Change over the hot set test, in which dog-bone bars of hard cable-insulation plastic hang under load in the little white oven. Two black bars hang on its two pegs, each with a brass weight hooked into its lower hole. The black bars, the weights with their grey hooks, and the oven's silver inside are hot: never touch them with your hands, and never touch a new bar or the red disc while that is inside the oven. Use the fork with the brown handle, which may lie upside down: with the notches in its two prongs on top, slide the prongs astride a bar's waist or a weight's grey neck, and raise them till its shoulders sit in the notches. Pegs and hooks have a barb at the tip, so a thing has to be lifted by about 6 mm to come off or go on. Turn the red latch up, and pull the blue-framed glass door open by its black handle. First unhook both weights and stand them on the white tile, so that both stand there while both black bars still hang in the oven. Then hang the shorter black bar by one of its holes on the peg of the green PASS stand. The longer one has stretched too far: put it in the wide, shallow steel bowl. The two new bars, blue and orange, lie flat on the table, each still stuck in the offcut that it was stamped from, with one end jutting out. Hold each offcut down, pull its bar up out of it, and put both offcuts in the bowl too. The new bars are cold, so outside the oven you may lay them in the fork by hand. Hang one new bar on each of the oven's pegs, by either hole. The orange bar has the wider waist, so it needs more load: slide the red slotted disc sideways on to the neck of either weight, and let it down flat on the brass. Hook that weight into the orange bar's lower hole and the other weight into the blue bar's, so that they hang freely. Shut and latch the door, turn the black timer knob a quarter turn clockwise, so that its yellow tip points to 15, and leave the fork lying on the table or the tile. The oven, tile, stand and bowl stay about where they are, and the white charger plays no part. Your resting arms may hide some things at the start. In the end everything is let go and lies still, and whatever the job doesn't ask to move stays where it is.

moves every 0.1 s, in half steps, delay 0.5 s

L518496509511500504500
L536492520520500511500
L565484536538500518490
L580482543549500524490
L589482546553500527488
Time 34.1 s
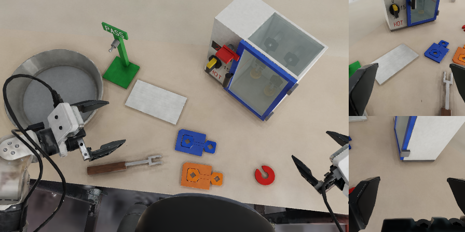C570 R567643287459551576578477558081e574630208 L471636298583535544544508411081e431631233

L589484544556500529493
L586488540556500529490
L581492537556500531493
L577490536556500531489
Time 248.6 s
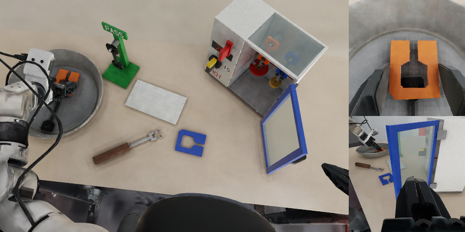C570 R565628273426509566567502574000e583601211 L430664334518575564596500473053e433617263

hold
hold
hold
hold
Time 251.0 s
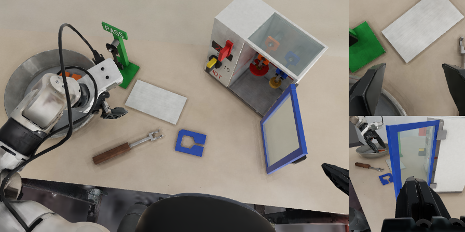C570 R565628273426509566567502574000e583601211 L471653315550582528543505410064e431610263

L579514454496544511500
L561510463498536511500
L539504479499524508500
L530502485499518506500
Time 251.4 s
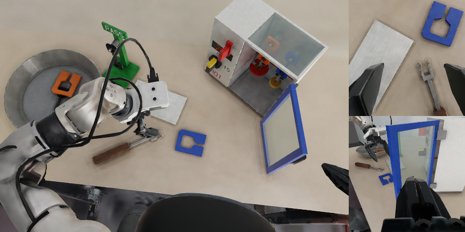C570 R565628273426509566567502574000e583601211 L493655304553585506507503400068e439613271

L515500495501510504500
L510500498
L507498503
L507498503
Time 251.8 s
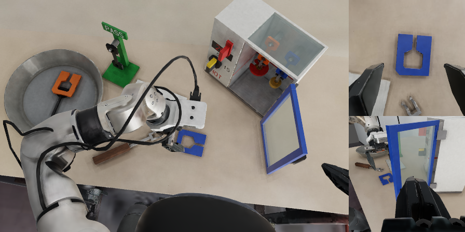C570 R565628273426509566567502574000e583601211 L507657296548587491480501402068e449614278

L507496503
L505496503
L505498503
hold
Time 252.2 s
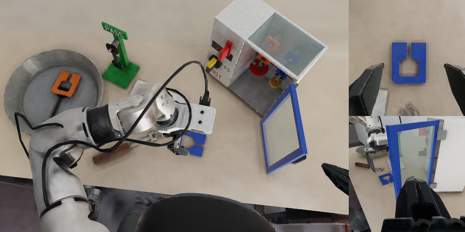C570 R565628273426509566567502574000e583601211 L510658294546588487475499403068e452614280

hold
hold
hold
L500516500
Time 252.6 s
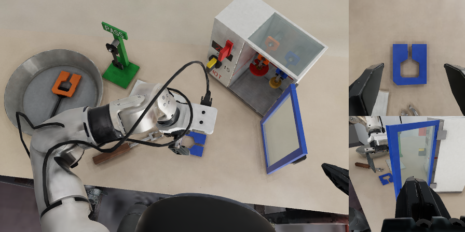C570 R565628273426509566567502574000e583601211 L510657294546588488474500404068e452614280

L498530502
L498532500
L498530500500498498500
L500526500
L500524500
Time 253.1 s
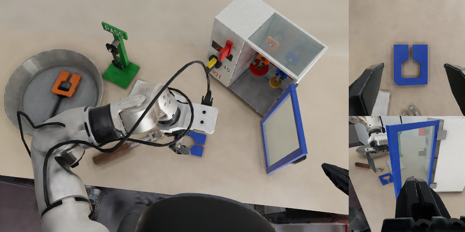C570 R565628273426509566567502574000e583601211 L510657294545588488474500404068e452614280

L500522500
L500520498
L500520498
L500520498
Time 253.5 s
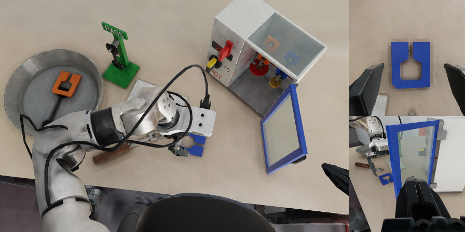C570 R565628273426509566567502574000e583601211 L510662294545588487474500403068e452616279

L500518498
L502512498
L500506498
L499504496
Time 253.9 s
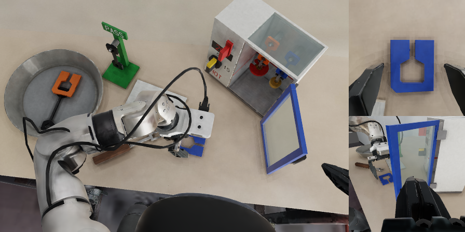C570 R565628273426509566567502574000e583601211 L510665295546588487474500403068e452618278

L499504496
L499504496
hold
hold
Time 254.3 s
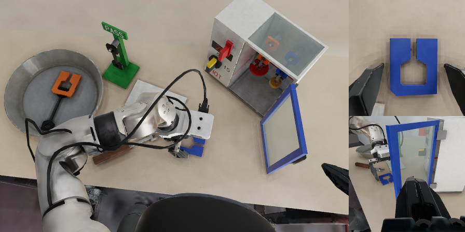C570 R565628273426509566567502574000e583601211 L510668295546588488474500403068e452619278

L500502498500500500460
L500502498500500500460
L500502498498500502460
L498500498498500502460
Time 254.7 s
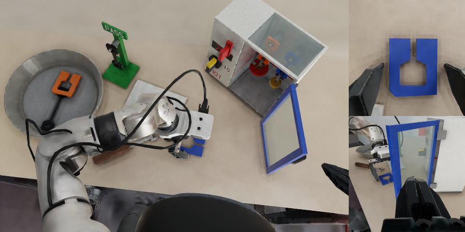C570 R565628273426509566567502574000e583601211 L510668295546588488474500403068e452619278

L498500498498500502460
L498500500500498500460
hold
hold
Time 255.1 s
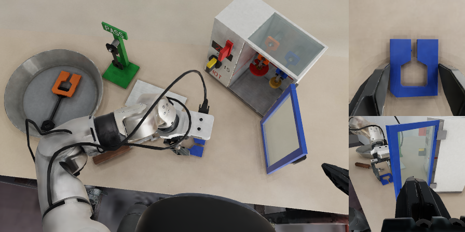C570 R565628273426509566567502574000e583601211 L510668295546588488474500403053e452619278

hold
hold
L500492500
L502482498
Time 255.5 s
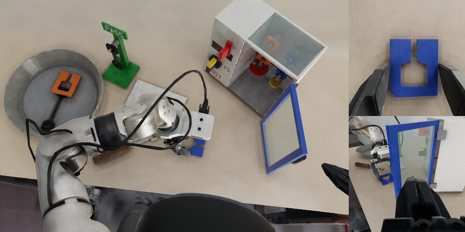C570 R565628273426509566567502574000e583601211 L510668295546588488474500403053e452619278

L502462498
L504446501502500498490
L485446509502484498490
L465456510502470498490
L436460519501452496490
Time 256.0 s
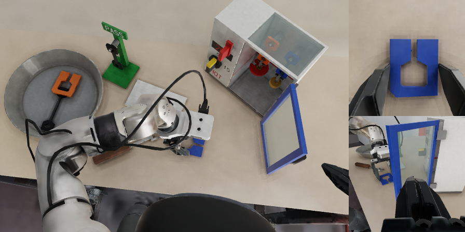C570 R565628273426509566567502574000e583601211 L510668295545588488475500403053e452619278

L423464523503444495490
L406464532504438497490
L403462537506440497490
L390464545506438497490
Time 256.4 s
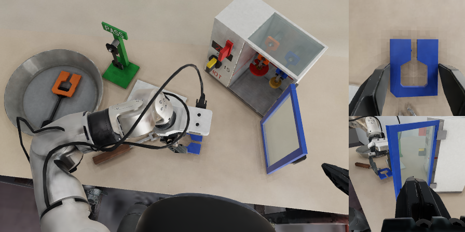C570 R565628273426509566567502574000e583601211 L508662295545589489478499402053e451616279

L384466548505438495490
L377470553507436495490
L374472558509436494490
L372474560509438494490
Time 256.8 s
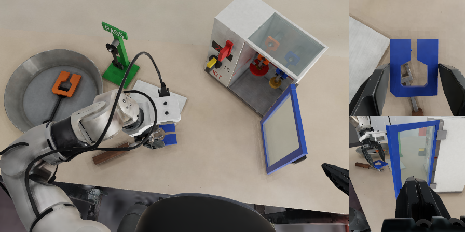C570 R565628273426509566567502574000e583601211 L490657298544590505516498401053e439615271

L368476561510438496490
L371482554508436497490
L370488548508434499490
L381494539506438501490
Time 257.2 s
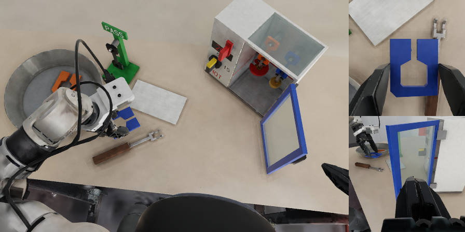C570 R565628273426509566567502574000e583601211 L471655304539590519548498413053e431612262

L386498532505442503490
L419506522504456501490
L440512516502468502490
L467528510502482502490
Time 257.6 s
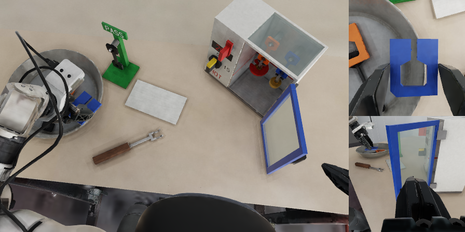C570 R565628273426509566567502574000e583601211 L448653312529589534578499437053e428609257

L479540508503492504490
L490544504
L491534508505500503490
L493516507505500503490
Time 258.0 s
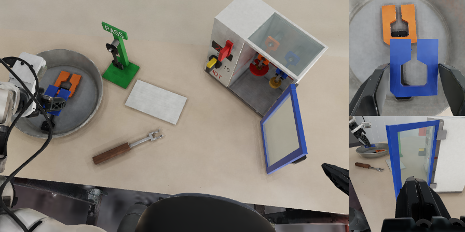C570 R565628273426509566567502574000e583601211 L429654317516589543595498468053e428610258

L493502507505500503490
L491496506
L493496505
L493496505
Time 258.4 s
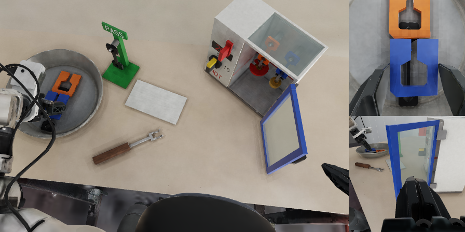C570 R565628273426509566567502574000e583601211 L427662317514589543596497473053e429614258

L495496505
L494496503
L496496503
hold
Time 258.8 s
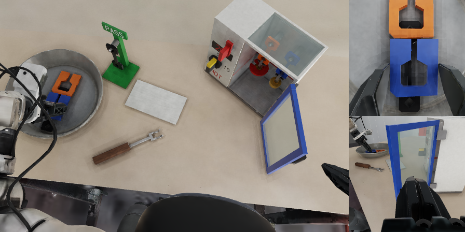C570 R565628273426509566567502574000e583601211 L427663317514589543596498473053e429615258

hold
hold
L498500500500500502514
L500500500500500500513
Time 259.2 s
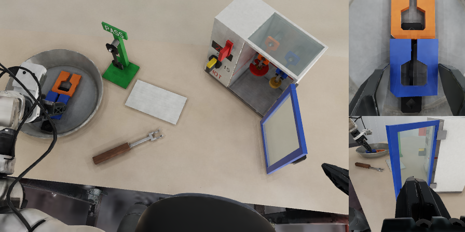C570 R565628273426509566567502574000e583601211 L426663318513589544596499473053e429615258

L500500500500500500511
hold
hold
hold
hold
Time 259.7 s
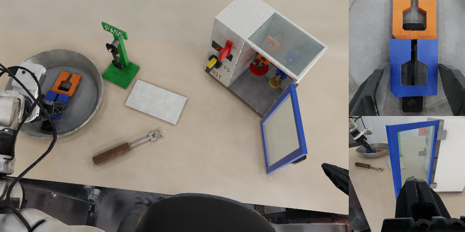C570 R565628273426509566567502574000e583601211 L426663318513589545596499473054e429615258

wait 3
R481502507 L500478500
R460502513 L500454500
R440504516 L510440500504502497500
R434504515500500498500 L520442501505504493500
R429502512500508500500 L558446508517516483495
R424502507500512500500 L586448514529524477495
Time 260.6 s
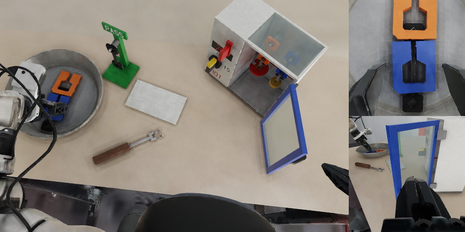C570 R565628274426509567567502574000e583601211 L426663318512589545596500473064e429614258

R417498510502518500500 L623444520543532468491
R409498515502520500500 L642434523551536465494
R409500526500522500500 L653428519554536462490
R413502535498522500500 L655426514555536464493
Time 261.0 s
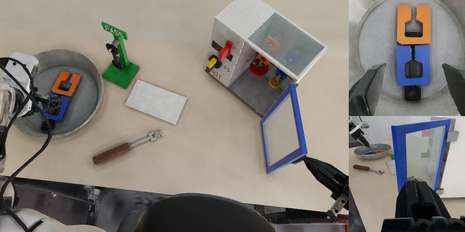C570 R557629276427510567568501574000e583600212 L425654318512588547596501473064e428610257

R420508544496522499500 L659430505553534465490
R426514551493522497500 L660434499551534467493
R439518559493528495500 L657436494549534467490
R448518564491532495500 L653440492548534470493e556562519
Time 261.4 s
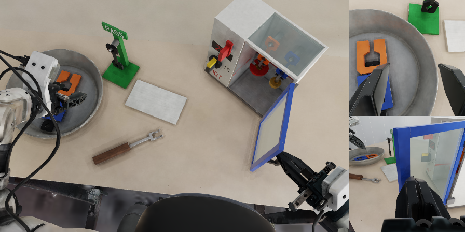C570 R543628280437509577578501563000e583601213 L446646320537571560589492454054e428617253

R461520570493538495500 L623452493540528475492e552550520
R470518574493542495500 L596460494531522480495
R485518578493542495500 L566472493522516488495
R500514581495546493500 L554478493516514489500
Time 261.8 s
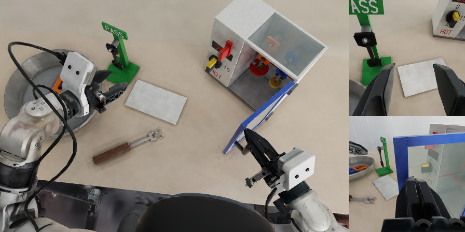C570 R530627291449506586586502550000e582617217 L473635322562541567576492435041e433628253

R516510572497544494500 L533488492509510494500
R519504562499538494500 L521492494506506497500
R523498553501532496500 L513498494
R523492549504528497500 L511498494
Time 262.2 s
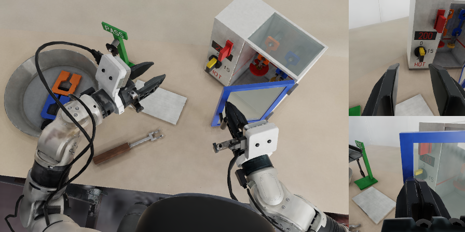C570 R524628303468508595595504531000e574631232 L491627322574517565566497425033e440635255

R523490541504524497500 L511496494
R520486535506522499500 L511498494
R510484523506514499500e478504514 L509498494
R502484510506506499500 L508498497
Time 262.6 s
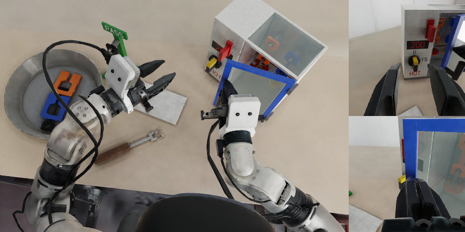C570 R525630317495513599600502505000e563636245 L496625322577510563563500422031e442637256

R496482503506500499500 L504498499
R494482501506498499500
R494482501506498501500
R492482501506498501500
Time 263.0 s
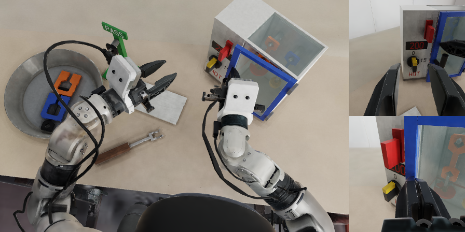C570 R528632324509514599600500491000e559636249 L497625322578510562563500422031e442637256

R492484499506498501500
R492488499
R494492499
R496496501
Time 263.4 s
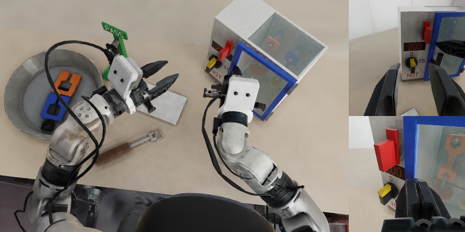C570 R530632325513514598599500487000e557637250 L498624321578509562562500421031e443637256

hold
hold
hold
hold
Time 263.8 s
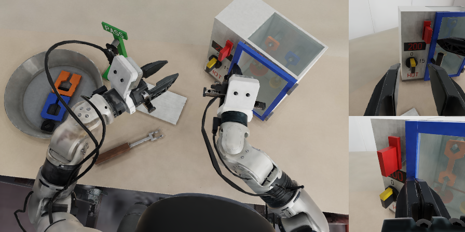C570 R529630325512512599599501487000e557637250 L498624321578509562562500421031e443637256

R500502500
R502502502
R505502503
R505502503
R507500505
R507500505
R509500505
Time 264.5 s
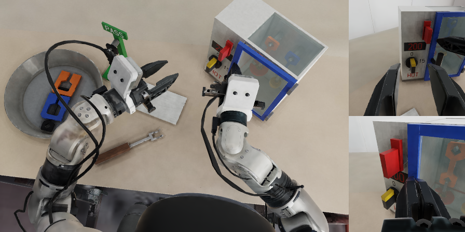C570 R529629325512511599599501488000e557637250 L498624321578509562562500421031e443637256

R509500505
R511500504
R511500504
R511500504
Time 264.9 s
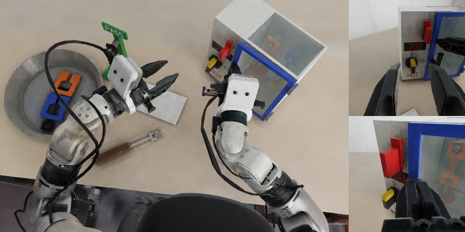C570 R529630325511511599599501488000e557637250 L498624321578509562562500421031e443637256

R509500505
R511500504
R509500505
R509500505
